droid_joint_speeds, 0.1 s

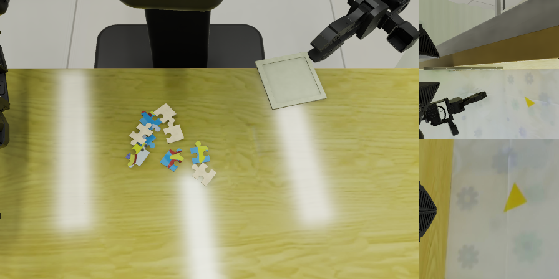R joints 51 -22 -5 -145 -19 12 -10, 373 -247 127, 96 10 -27, 11 -99 0, 0. L joints 69 23 21 -89 60 30 -90, -14 280 4, 60 -80 -1, 0 -2 100, 29. Camera 450 20 612, -40 5 -91, 3 100 5

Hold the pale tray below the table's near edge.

[0.00, 0.00, 0.00, 0.00, 0.00, 0.00, 0.00, 1.00, 0.09, 0.08, -0.17, -0.23, 0.29, -0.12, 0.35, 0.73]
